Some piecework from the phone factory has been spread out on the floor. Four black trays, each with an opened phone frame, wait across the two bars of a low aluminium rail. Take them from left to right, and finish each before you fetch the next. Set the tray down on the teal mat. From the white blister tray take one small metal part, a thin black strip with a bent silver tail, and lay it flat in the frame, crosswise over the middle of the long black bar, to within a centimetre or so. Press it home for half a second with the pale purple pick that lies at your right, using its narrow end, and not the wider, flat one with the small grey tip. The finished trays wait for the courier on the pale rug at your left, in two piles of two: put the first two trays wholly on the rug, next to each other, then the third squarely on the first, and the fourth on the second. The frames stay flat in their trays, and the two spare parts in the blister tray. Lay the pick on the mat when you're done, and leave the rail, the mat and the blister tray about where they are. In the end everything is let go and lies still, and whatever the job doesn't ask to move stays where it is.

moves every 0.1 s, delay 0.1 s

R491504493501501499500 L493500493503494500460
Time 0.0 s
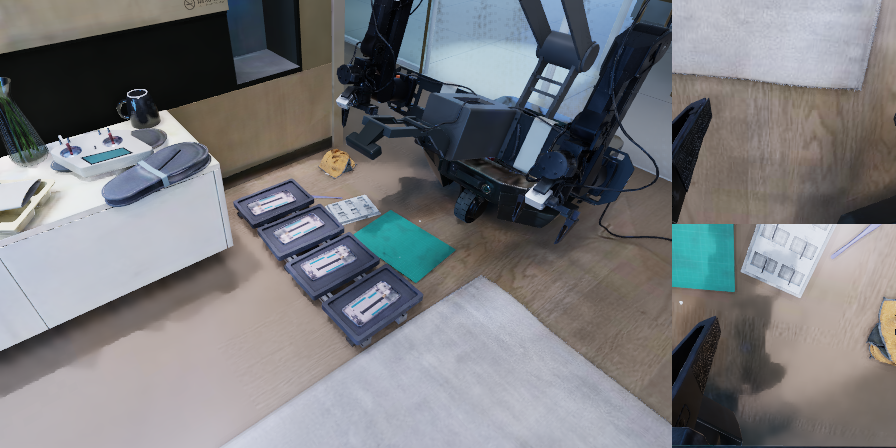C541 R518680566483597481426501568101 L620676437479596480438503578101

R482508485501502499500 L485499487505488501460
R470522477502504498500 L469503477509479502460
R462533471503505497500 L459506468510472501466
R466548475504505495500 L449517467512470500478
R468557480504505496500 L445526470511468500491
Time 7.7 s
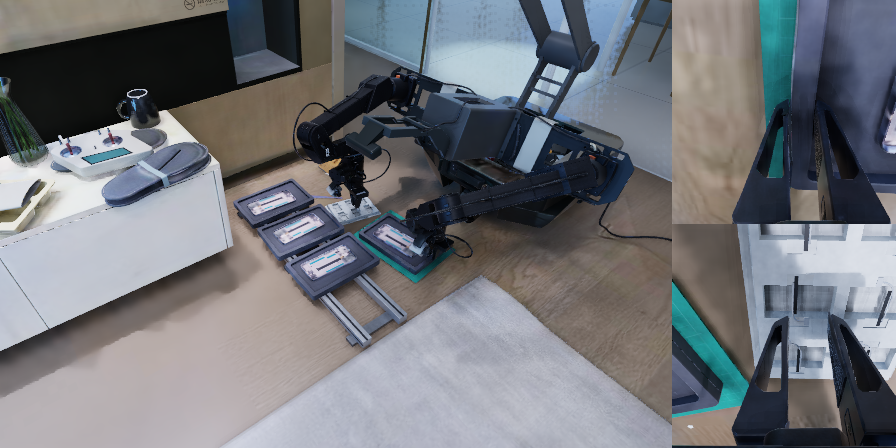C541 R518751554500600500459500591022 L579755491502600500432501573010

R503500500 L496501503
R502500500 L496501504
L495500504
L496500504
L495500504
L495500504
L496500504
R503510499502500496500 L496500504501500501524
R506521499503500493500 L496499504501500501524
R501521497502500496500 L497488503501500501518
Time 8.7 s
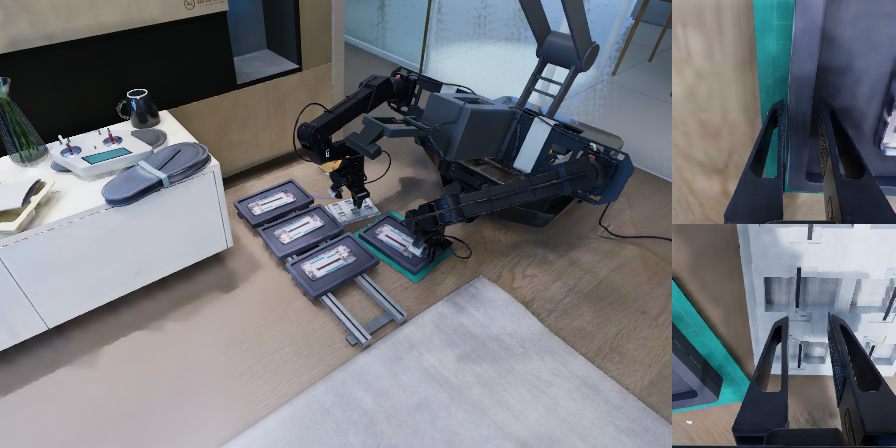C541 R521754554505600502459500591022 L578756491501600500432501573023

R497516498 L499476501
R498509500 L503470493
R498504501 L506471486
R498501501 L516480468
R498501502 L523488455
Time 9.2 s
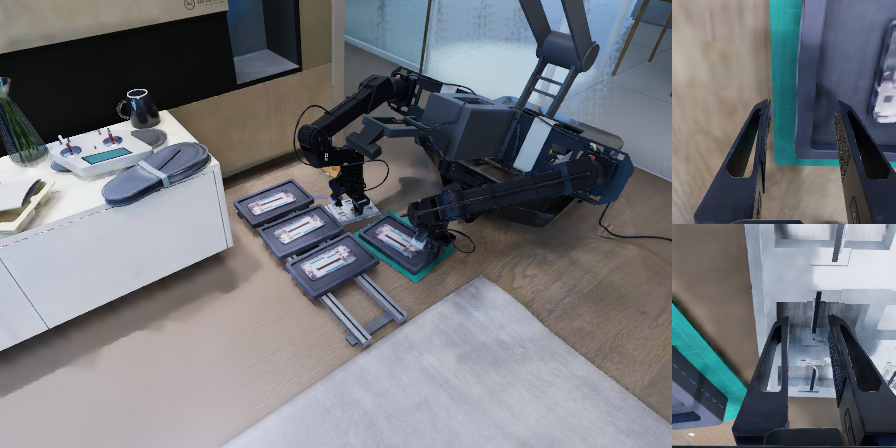C541 R521759553507600503459500591022 L579746488500600501432499573033

R498501502500500500478 L529492445
R498500501500500500478 L530492445
R499500500500500500490 L524492457
R499500500500500500490 L518494468
R500500500500500500490 L510496485
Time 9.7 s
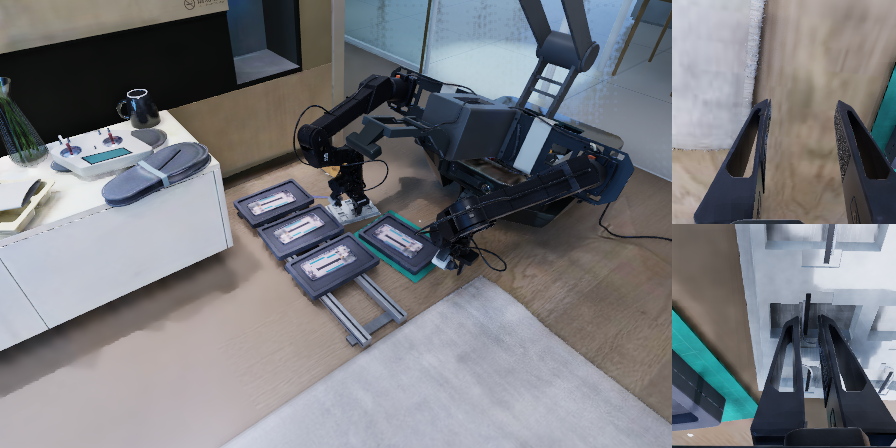C541 R521759553507600503459500591011 L590743466500600501432500573033

L504497494
L502497499
L502497499
L502498500
L501498500
hold
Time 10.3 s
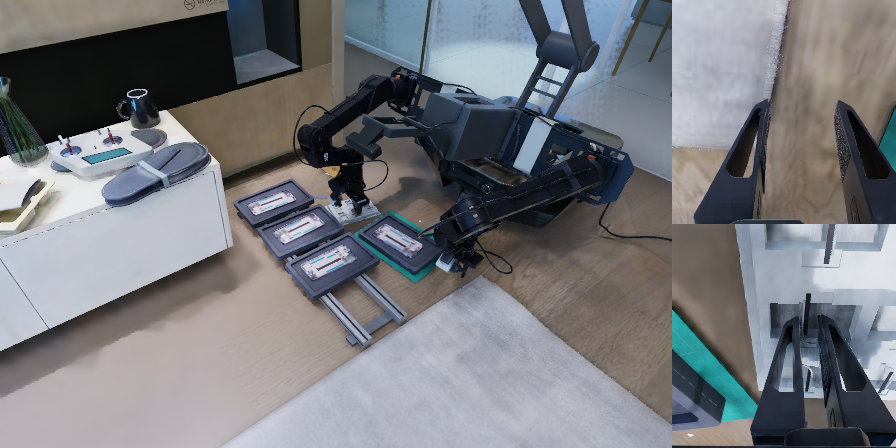C541 R521759553507600503459500591011 L591743463501600501431500573033

hold
hold
hold
R500487500
R500475500
R506468492500498500490
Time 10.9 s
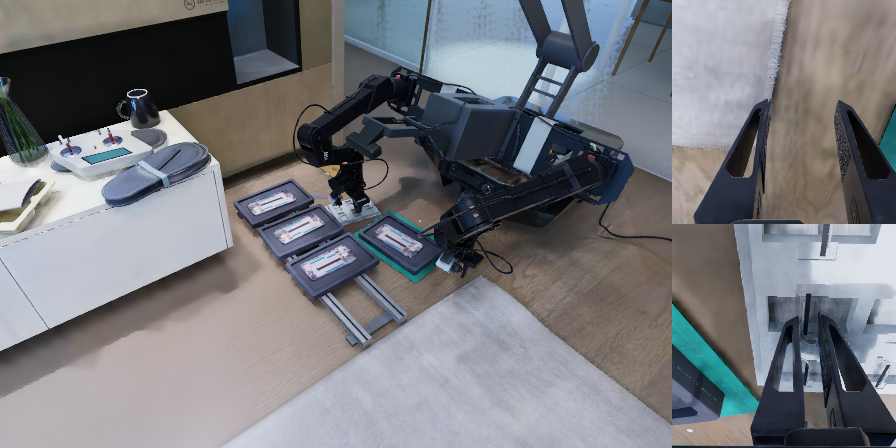C541 R521757554507600504459500591011 L591742463500600501431500573033

R512469484499496500490
R528480466498491499490
R538492455499488499490
R547498443498485497490
R549501439498484497490
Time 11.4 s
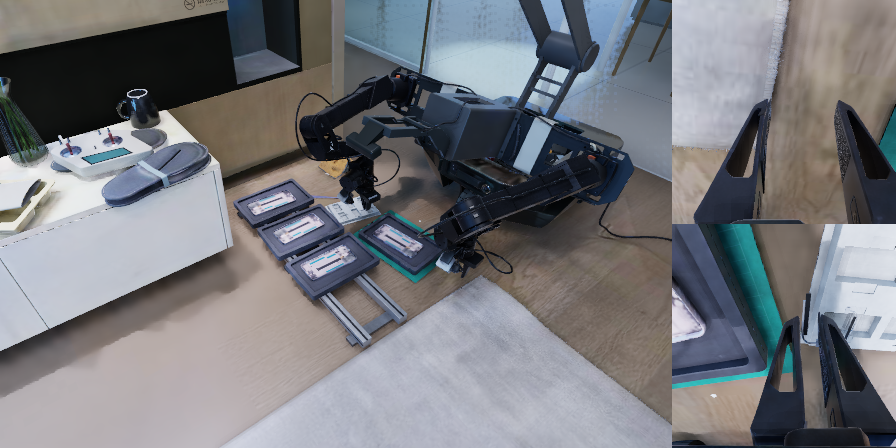C541 R530747542504600507447497585011 L591742463500600501431500573033

R549501439497485498490
R547500442497486498490
R537500456498489498490
R527500466498492499490
R514500482499496500490
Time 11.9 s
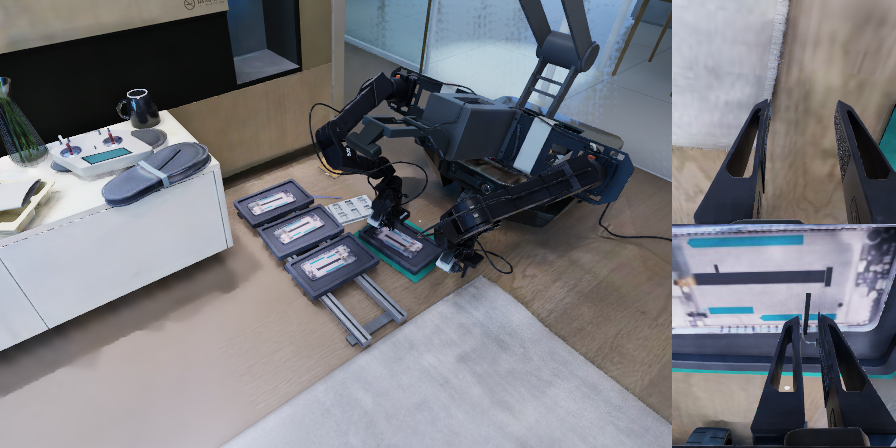C541 R549748518505600506429499570011 L591742463500600501431500573033

R507499493
R503499498
R503499499
R503499499
R503499499
R502499500
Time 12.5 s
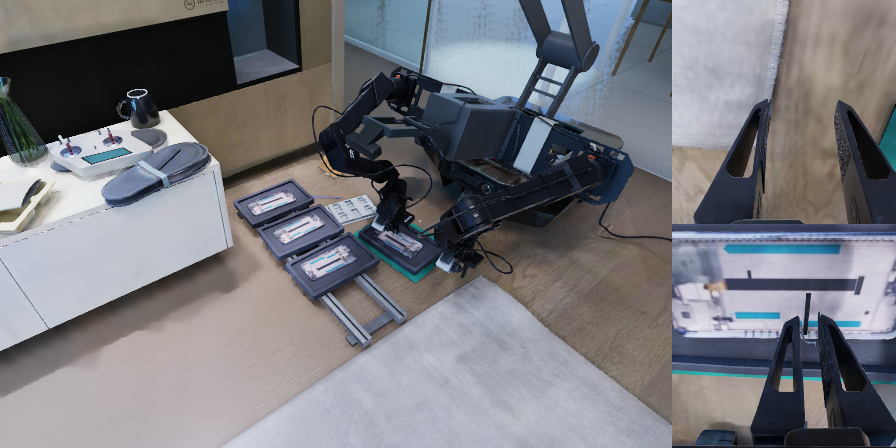C541 R551748515505600506427500569011 L591742463500600501431500573033

hold
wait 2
R502509496
R503517493
R502519495
R499516499
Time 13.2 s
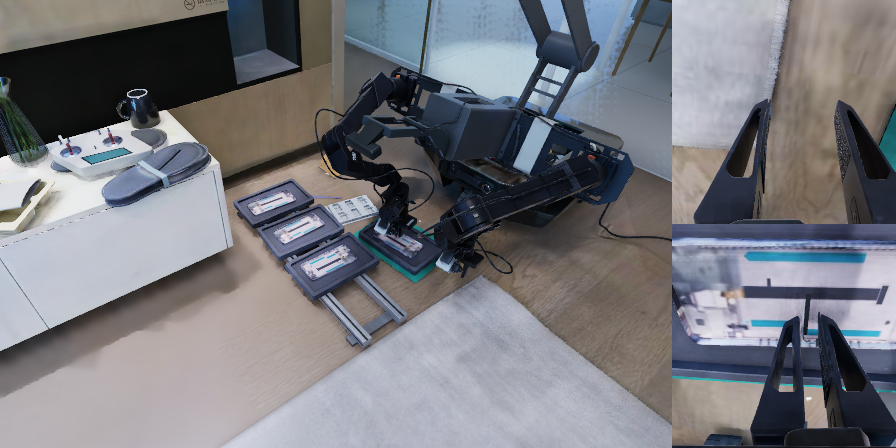C541 R553751512505600505427501568011 L591742463500600501431500573033

R498510501
R498505501
R498502500
R498502501
R498501501
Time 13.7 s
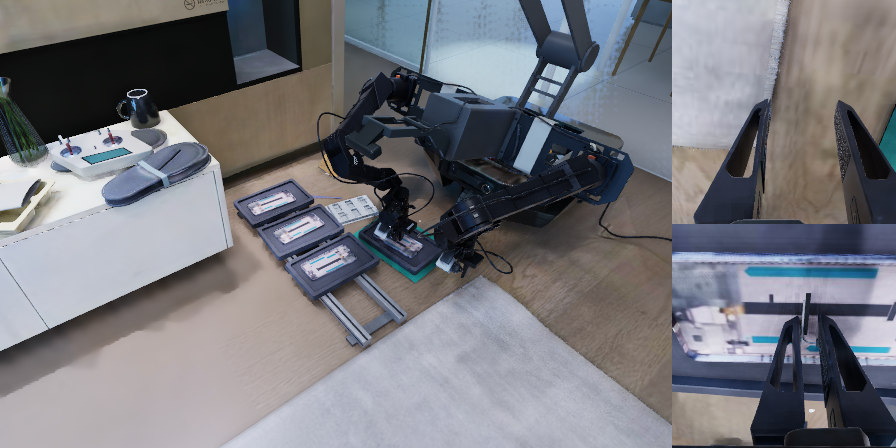C541 R553754512505600505427501568011 L591742463500600501431500573033

R498501501
hold
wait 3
R500499500500499500514
R500499500500499500511
R499489501500500500507
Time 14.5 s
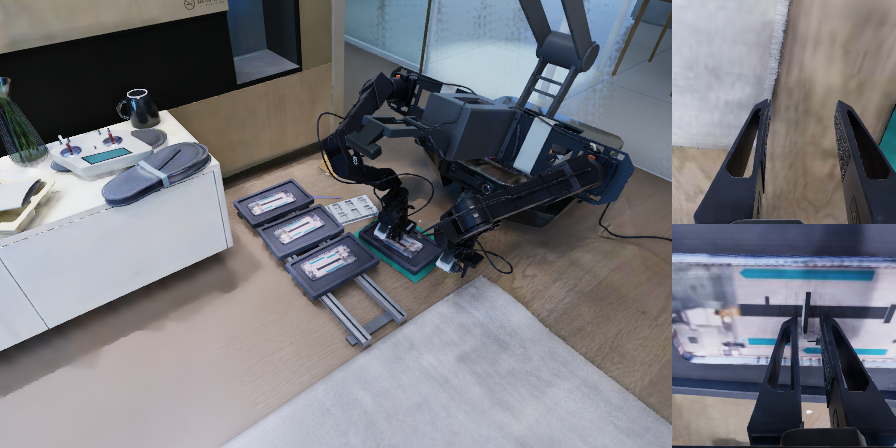C541 R553754512505600505427500568017 L591742463500600501431500573033

R498479502
R488481513500506499500
R481488523500511498500
R465495541501516499500
R454498553502520499500
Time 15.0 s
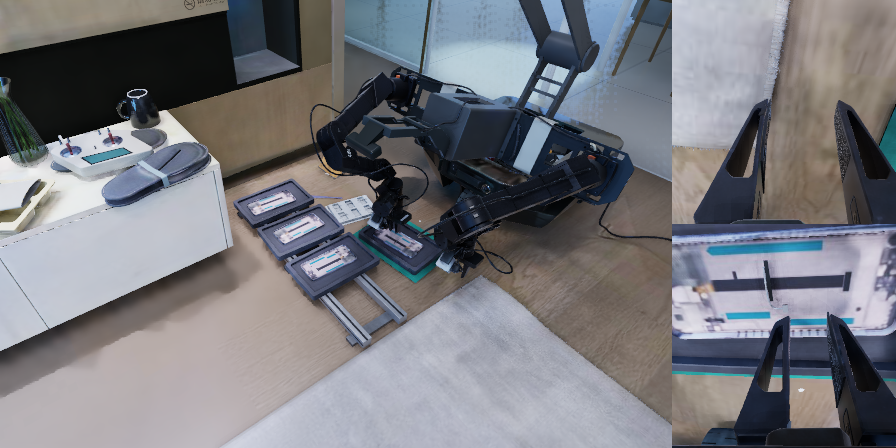C541 R548748519508600504435502576021 L591742463500600501431500573033

R449498560502522500500
R449498561502523500500
R449498562503523500500
R448498562503523500500
R448498561503523501500
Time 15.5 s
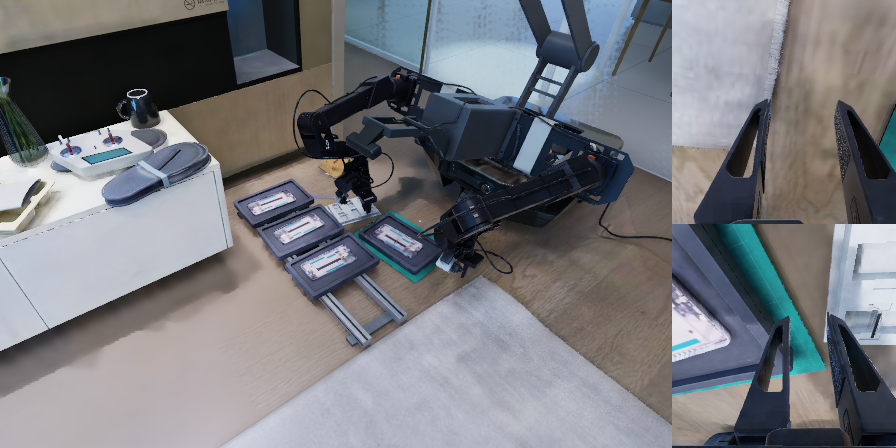C541 R526749546514599501470504595021 L591742463500600501431500573033

R448498562504523501500
R450501559503520500500
R450503558503518501500
R461508545503511502500
R473510534503504501500
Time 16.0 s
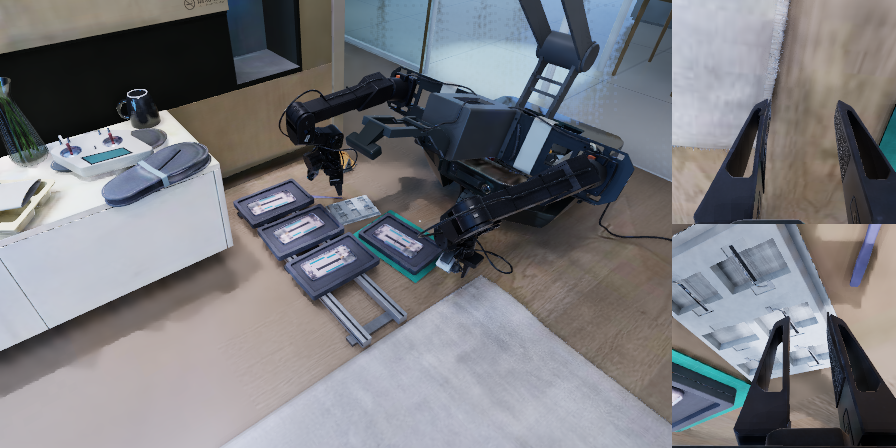C541 R503749573515599498506501600021 L591742463500600501431500573033

R488507515
R494503505
R499501501
hold
hold
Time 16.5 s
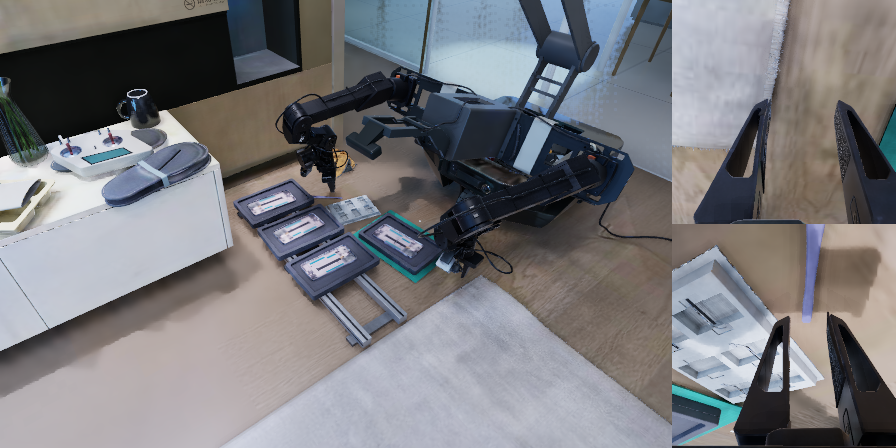C541 R498751578515599499508500600021 L591742463500600501431500573033

R504509501500500499500
R508518501500500497500
R510523501500499496500
R509524499499499496500
R506518498
R504513498
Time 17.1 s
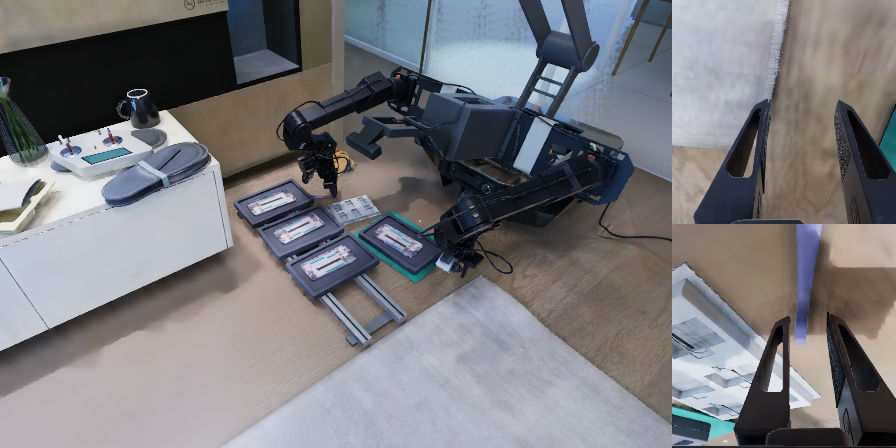C541 R500759580519598499508499600021 L591742463500600501431500573033

R502507498
R502504498
R502504498
R502504498
R502504498500500500479
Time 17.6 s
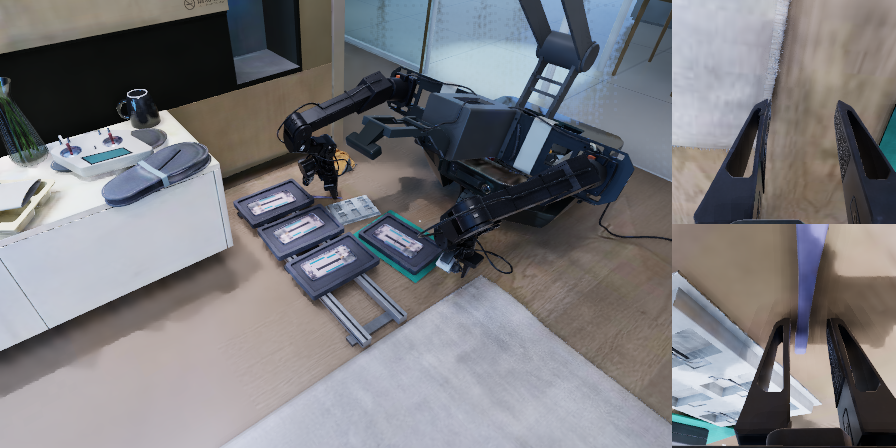C541 R501761580519598499508499600020 L591742463500600501431500573033

R502504498500500500479
R502503494498499500492
R501503494497499500493
R501504494497499500493
R502504494498499500493
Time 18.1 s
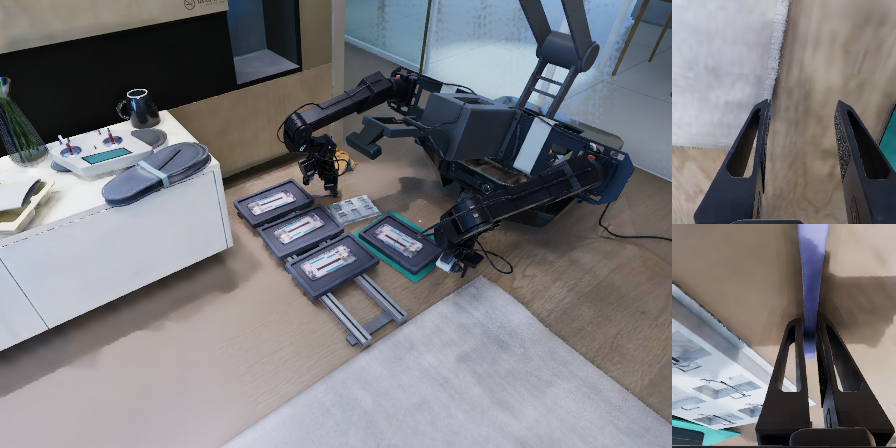C541 R501761581519598501508497600008 L591742463500600501431500573033

R502503494
R502503494
R502503493
R502504493
R502504493
R502503493
R502503493
R502504493
R503492495
R505480496
R509465497
R510457497499499500493
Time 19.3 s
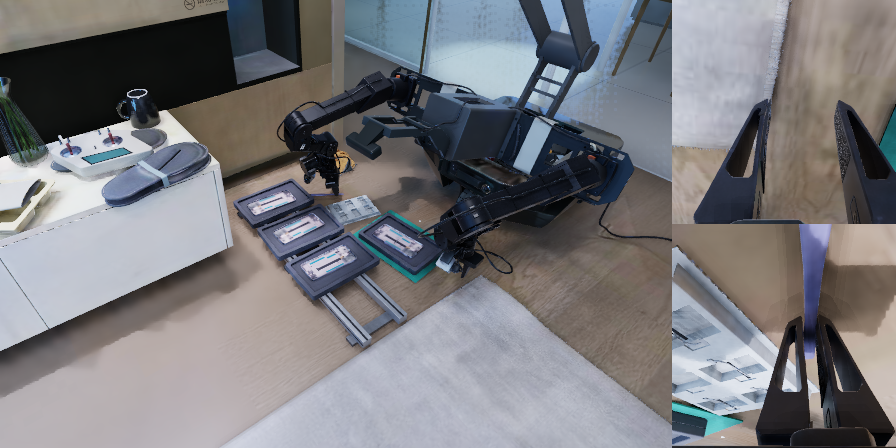C541 R502756580520598499507499600007 L591742463500600501431500573033

R516467485499495502493
R522479473499492504493
R535490453496487504493
R541494444495485505493
R545496437494484504493
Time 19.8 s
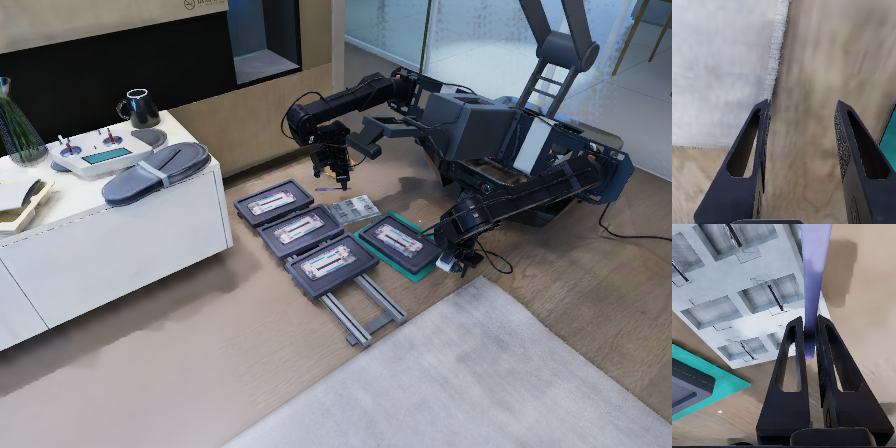C541 R511745569511599502493499600007 L591742463500600501431500573033

R546496438495484504493
R546497437495483504493
R546498436494483504493
R543499435493481506493
R543500436494478507493
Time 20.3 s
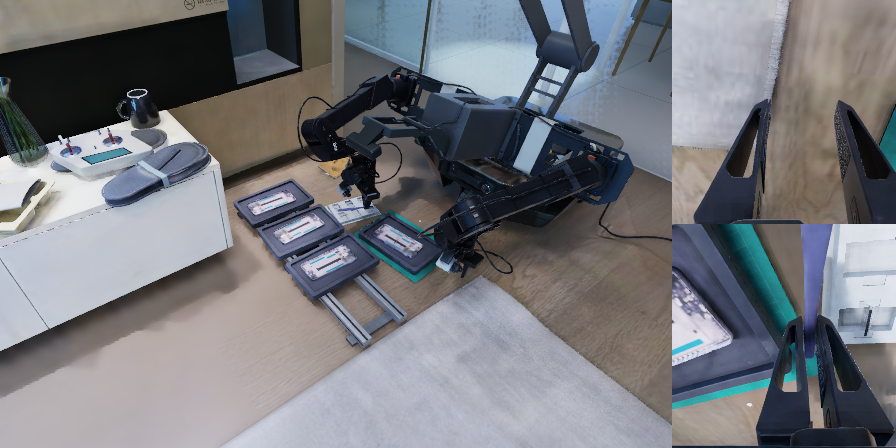C541 R529744540499600498463501593007 L591742463500600501431500573033

R538502438493476508493
R533504441493475509493
R523503457494481508493
R516502469495487505493
R507501485498495503493
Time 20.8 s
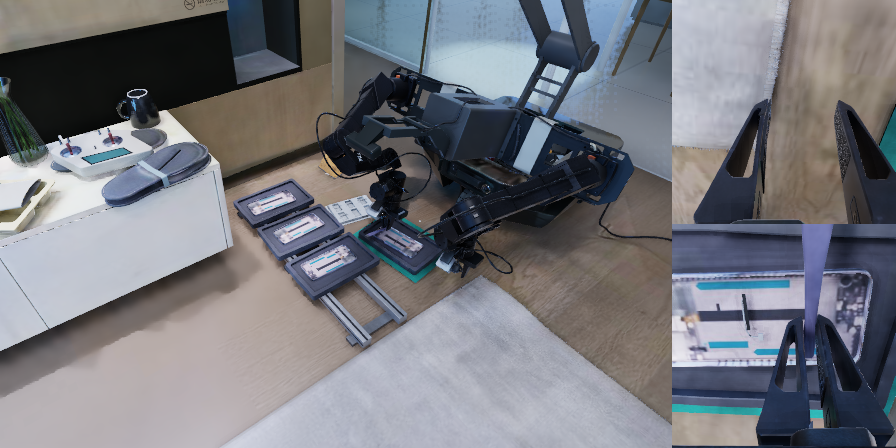C541 R543746515487598487428500570007 L591742463500600501431500573033

R503499493
R502498497
R502498498
R501499498
R501499498
R501499498
hold
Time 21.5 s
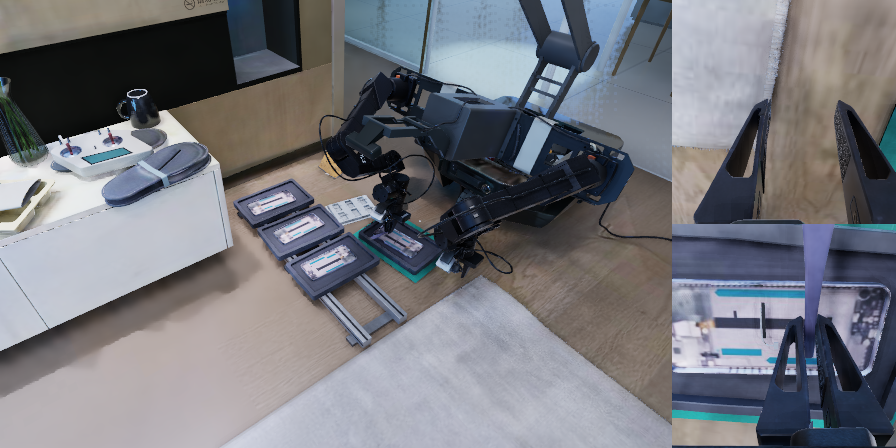C541 R544746513486598485427499568007 L591742463500600501431500573033

hold
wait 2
R506505491499500501493
R513510481497500502493
R513513483497499501493
R508513490
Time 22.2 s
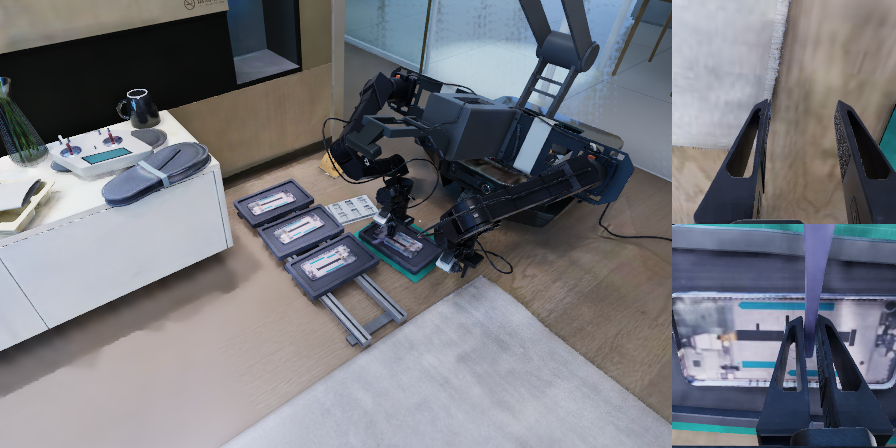C541 R547749508484597483427500568007 L591742463500600501431500573033

R502512495
R499510498
R499507501
R498504502
R499502502
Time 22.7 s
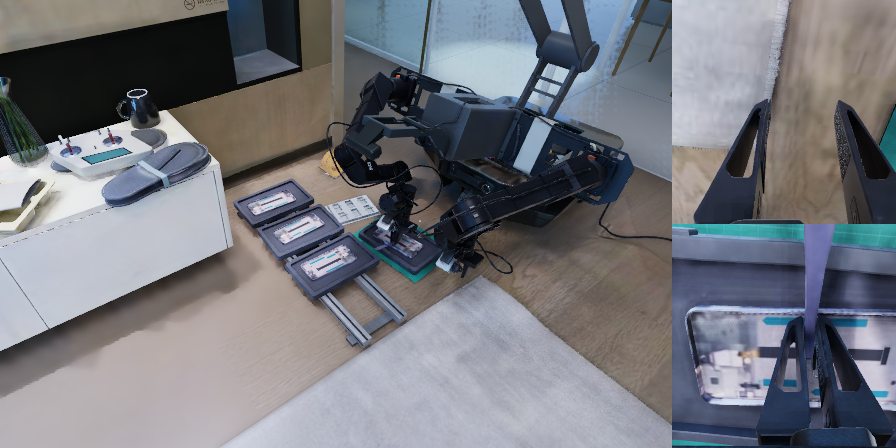C541 R549752505484597481427501568007 L591742463500600501431500573033

R499502502
R499502502
R499502502
R499501502
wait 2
R499502501
R499503501
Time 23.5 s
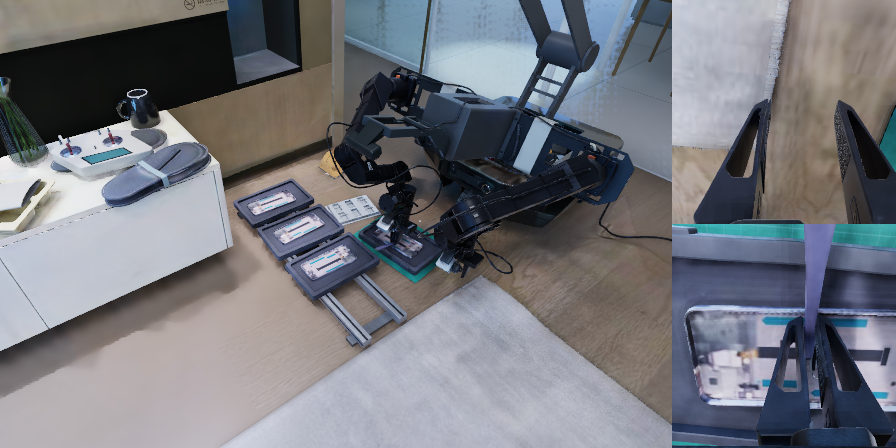C541 R549752505485597481427502568007 L591742463500600501431500573033

R499503501
R499502501
R499502501
R499502501
R499502501
R499502501
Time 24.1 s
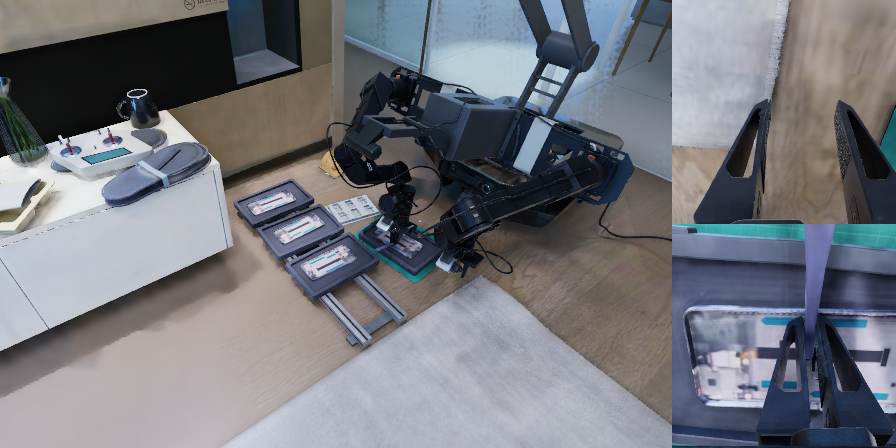C541 R549753505485597481427502568007 L591742463500600501431500573033

hold
hold
hold
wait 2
R499495501
R497491501
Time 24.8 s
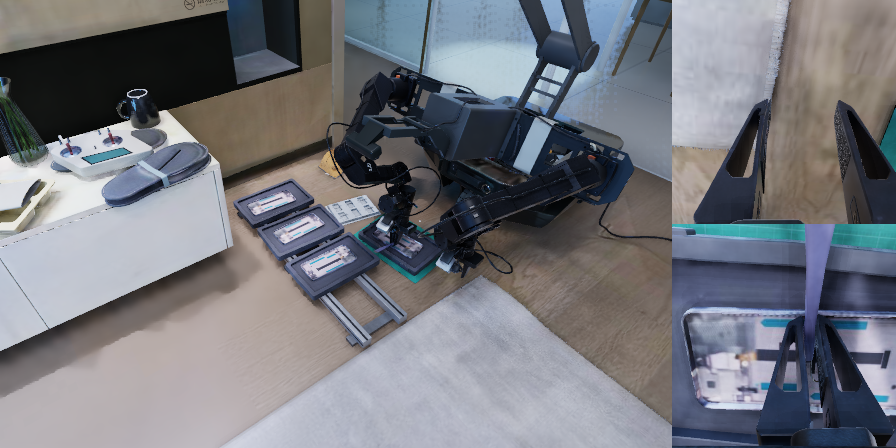C541 R549753505485597481427502568007 L591742463500600501431500573033

R497492501
R499493497
R500495495
R500495495
R500495494
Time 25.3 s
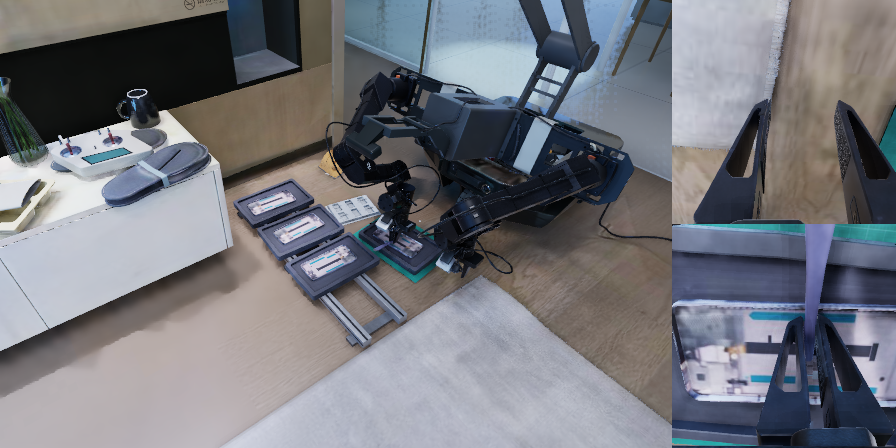C541 R548752507484597483426500567007 L591742463500600501431500573033

R500495494
R501496496
R501497498
R501498498
R501499498
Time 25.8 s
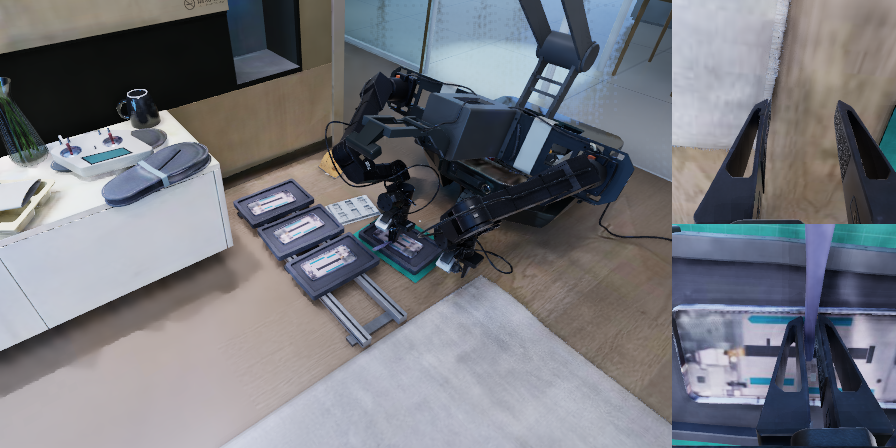C541 R547752507484597483426500568007 L591742463500600501431500573033

R501499499
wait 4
R500503500
R500505500
R500506501
R500507501
R501505501
R500504502
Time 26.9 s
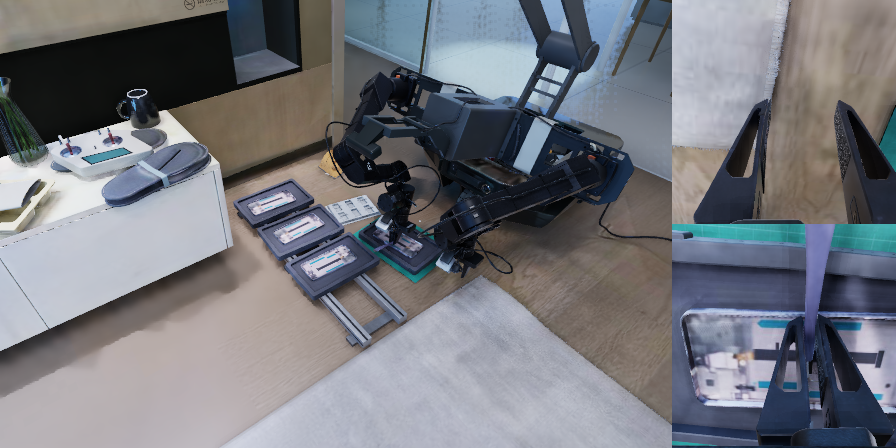C541 R548752505485597481427502568007 L591742463500600501431500573033

R500503502
R500503502
R499503502
R499503502
R499502502
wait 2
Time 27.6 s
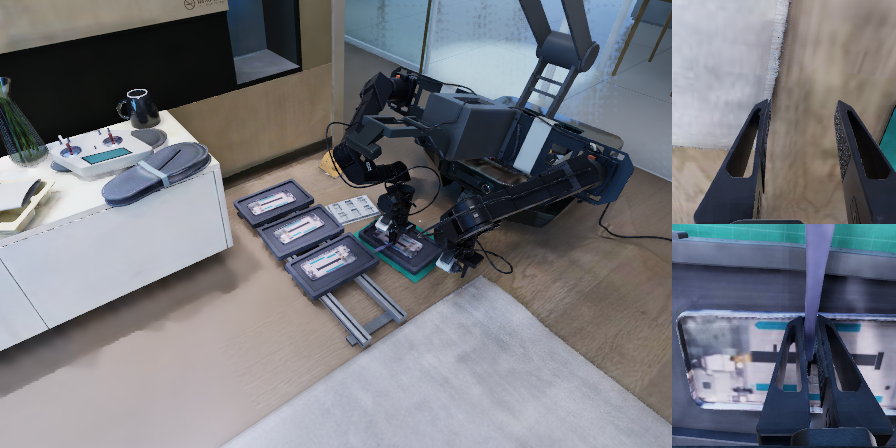C541 R548753506484597481427501568007 L591742463500600501431500573033

hold
R500503501501500501493
R499504501
R500503501
R500502502
R500502502
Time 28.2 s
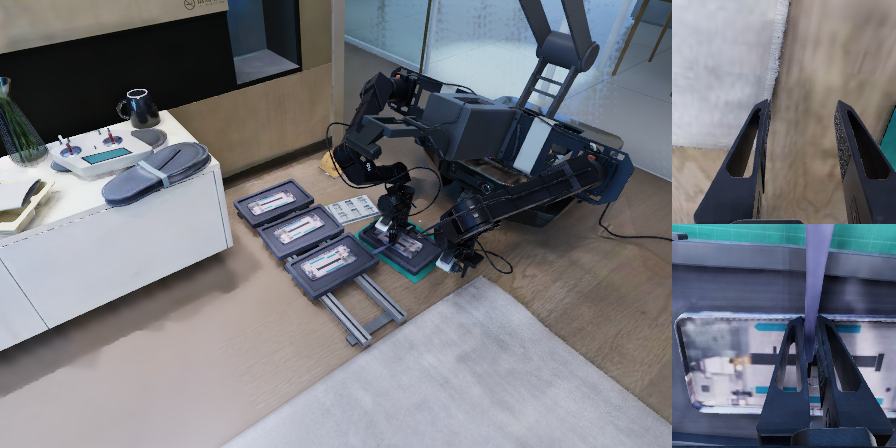C541 R548753506484597482427500568007 L591742463500600501431500573033

R500502502
R500502502
R500501501
hold
R500501502
R500501501
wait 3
R500501502
hold
R498494500
R496486499501500499493
R493483506502501498493
R490481510502502497493
R487486529504501496493
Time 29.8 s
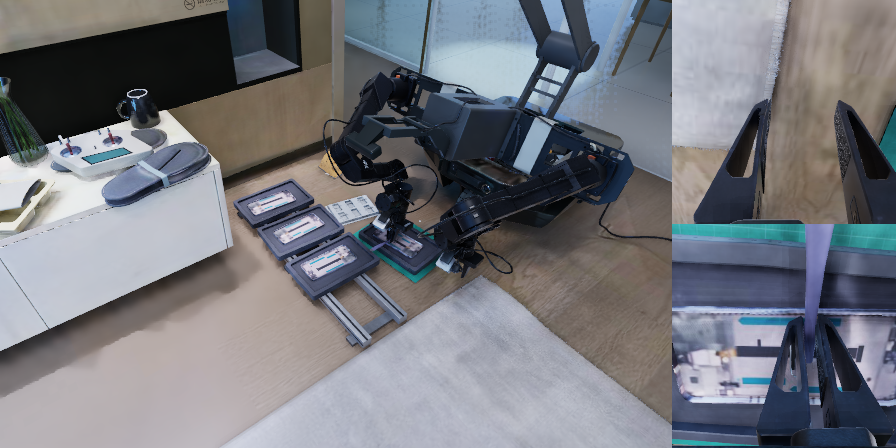C541 R546751508485598485427499568007 L591742463500600501431500573033

R484490544505501497493
R478494559508501497493
R476495563510501496493
R471495564510502496493
R469496562510502495493
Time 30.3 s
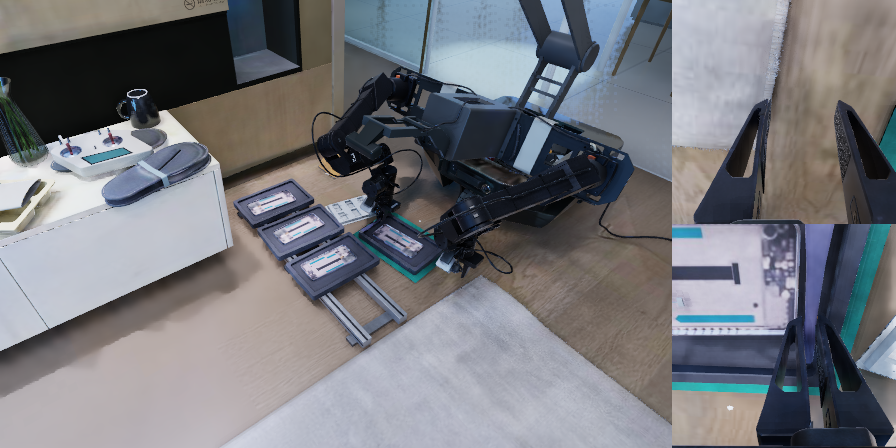C541 R538748533493600497427497569007 L591742463500600501431500573033

R466498562508502494493
R464499560506503493493
R462500561503503494493
R461500560501502495493
R461501561501502497493 L496501508
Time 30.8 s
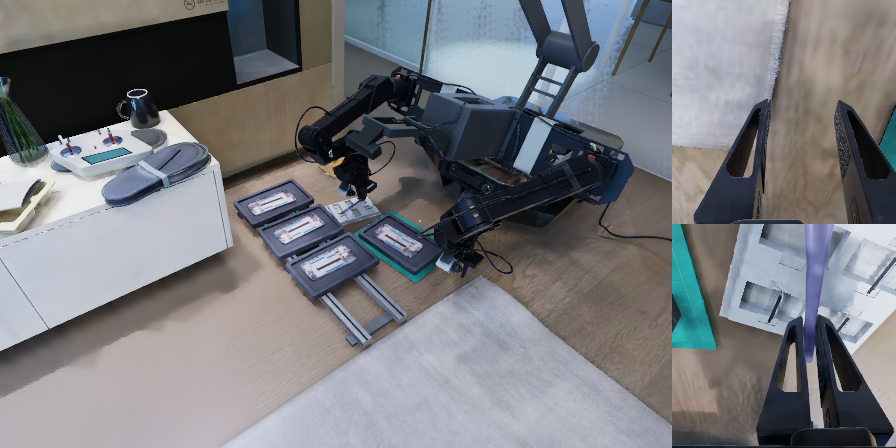C541 R523749562508600505430502571007 L591742463500600501431500573033

R463502561502502499493 L491501517
R469504550503502502493 L482503534
R474506538503502503493 L477504545
R486517519 L474505550
R493528507 L474505549
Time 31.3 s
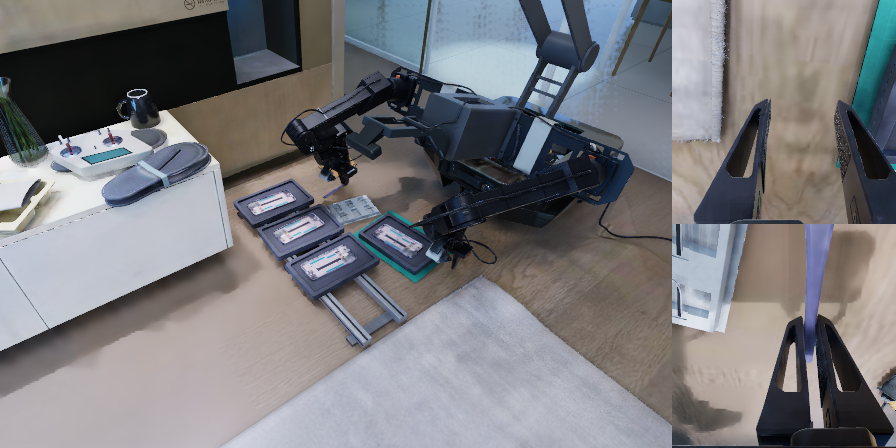C541 R509751587509599508432501573007 L585743475501600500431501573033

R498526500 L479504538
R500519496 L484502528
R501510494 L491501514
R501504494 L496501506
R501501494
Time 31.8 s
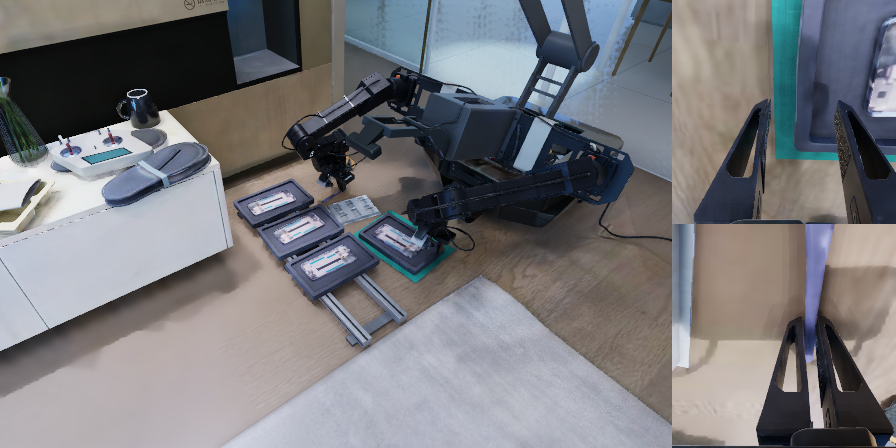C541 R507760589509599509432500573007 L578744489500600501432500573033

R501501494
R500501494
R500500495
R500500496
R500500498
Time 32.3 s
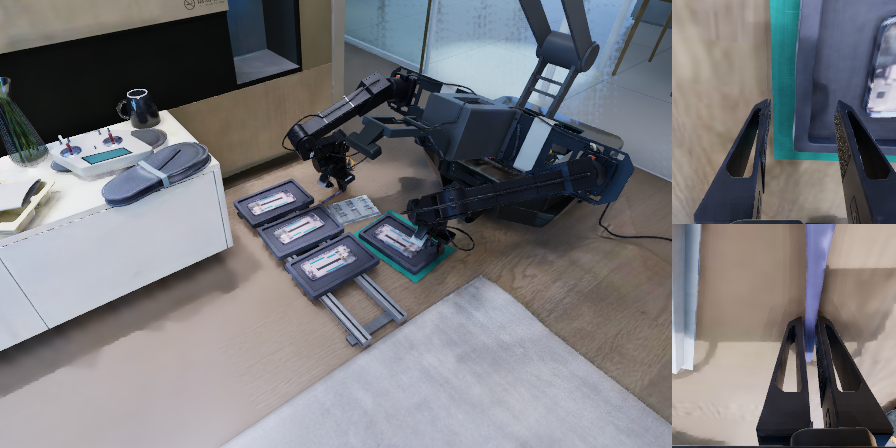C541 R508760589509599508432500574007 L578745489500600501432500573033

hold
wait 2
L500508502
L501517504
L501524504
L502527502499499500500
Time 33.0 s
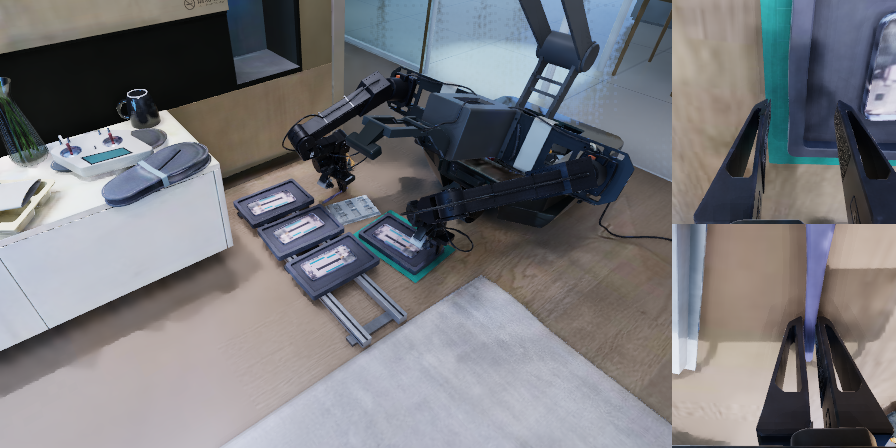C541 R508760588509599508432500574007 L578748491501600501432500573033

L500521500
L500515500
L499508499
L499504498
hold
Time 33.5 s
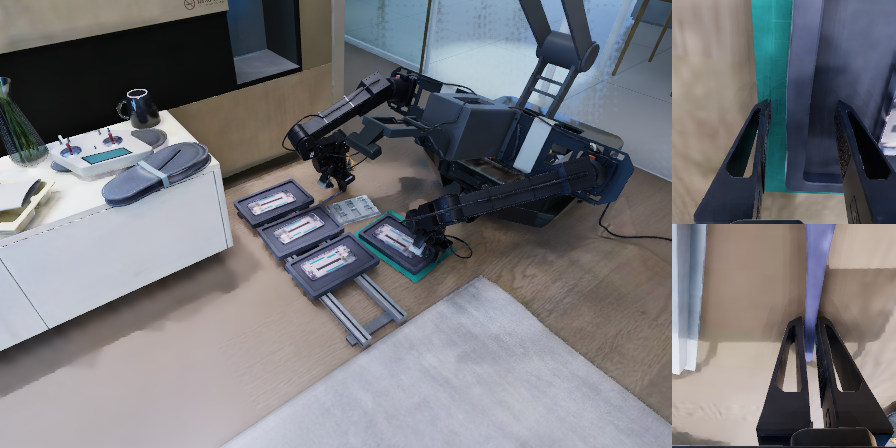C541 R508760588509599508432500574007 L578756491501600500431500572033

hold
L500501499500500500467
L500501499500500500467
L500500499500500500481
L500500499501500500491
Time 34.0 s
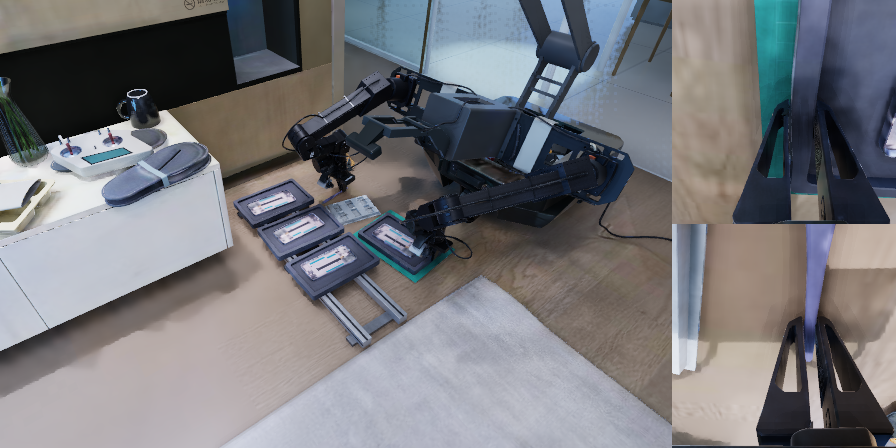C541 R508760588509599508432500573007 L578756491501600500431500572010

L500500500501500500491
L500500500500500500491
hold
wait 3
R500499500501500500514 L502487496
R500499500501500500514 L505475493
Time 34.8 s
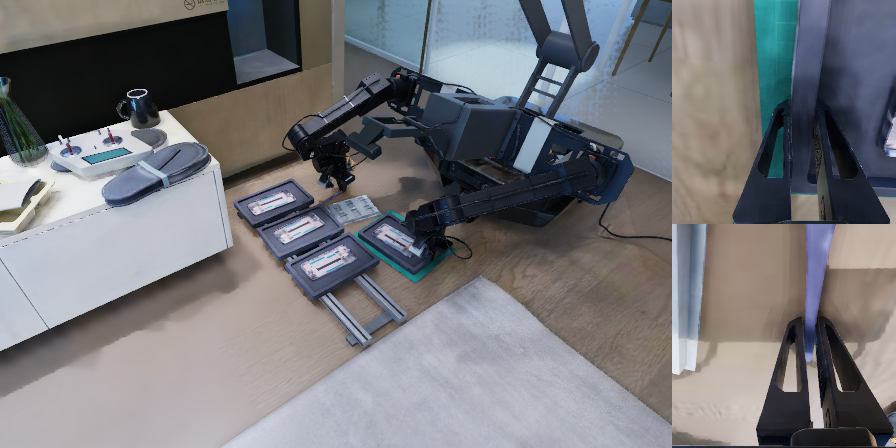C541 R508760588509599508432500573008 L578755491501600500431500572010

R500488499500500500511 L513470482
R501476500 L517470475
R502469492501504500514 L529479457
R502468486501508501513 L537488444
R506476465500515501507 L541492434
